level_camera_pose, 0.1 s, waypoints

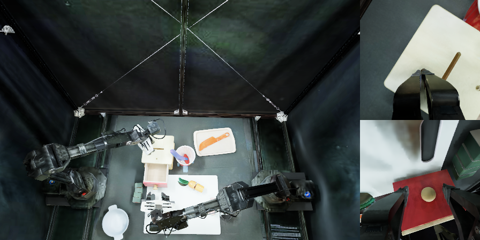R -99 1175 176, -18 79 58, -97 -24 3, 49. L -125 1110 424, 43 86 28, 52 2 -85, 0. Camera 1232, 1 90 44, 100 -1 0
R475794294482579558403476503049 L469778356543586528552502415000

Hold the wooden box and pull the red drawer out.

R475792293482580557403475504050 L468780355541588526552501414000
